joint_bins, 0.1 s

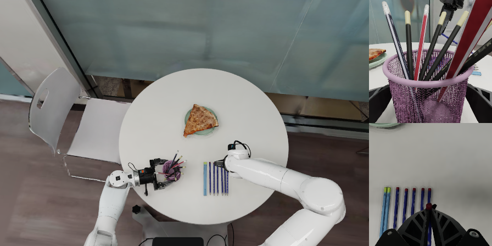R joints 18 -40 -45 -108 143 19 -44, 443 -204 105, 31 2 -95, 2 -100 -2, 6. L joints 78 -68 -74 -62 -18 -17 -70, 417 65 52, 23 -96 -16, -97 -24 0, 86. Camera 43 -29 1296, 46 2 -89, 1 -100 -2

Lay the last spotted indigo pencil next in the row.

122 125 127 135 126 128 133 0 128 128 128 128 128 128 128 107
